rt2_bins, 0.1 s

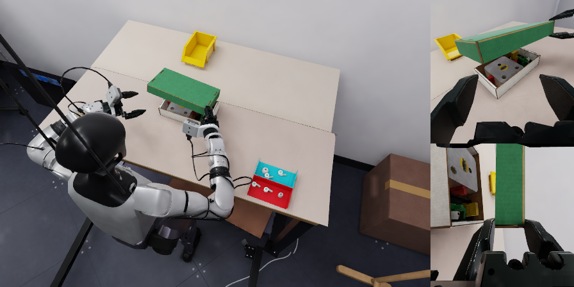R 391 -102 147, 85 50 -17, 25 -9 96, 36. L 327 136 160, 74 -62 -24, -66 -75 -8, 77. Camera -145 -360 937, 46 19 -86, 38 -92 0

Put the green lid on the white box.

0 130 126 119 123 119 127 199 126 127 117 128 135 129 12
